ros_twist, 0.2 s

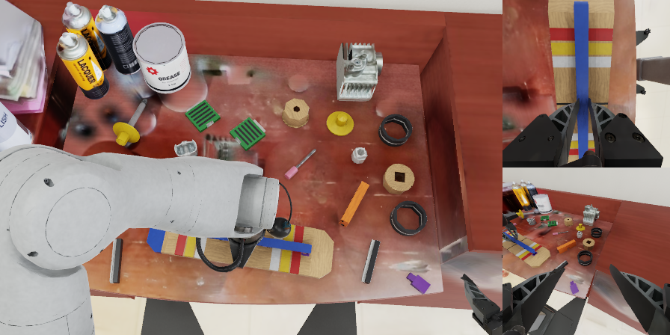R 256 -398 198, 73 32 -60, 40 -91 1, 82. L 319 10 55, 0 0 -100, -100 10 0, 18. Camera 103 -12 972, 38 2 -93, 6 -100 0

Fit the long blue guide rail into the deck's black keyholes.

right_twist: {linear: {x: 0.000, y: 0.000, z: 0.000}, angular: {x: 0.00, y: 0.00, z: 0.00}}
right_gripper: {position: 0.082}
left_twist: {linear: {x: 0.002, y: 0.000, z: -0.010}, angular: {x: 0.00, y: 0.00, z: 0.00}}
left_gripper: {position: 0.000}
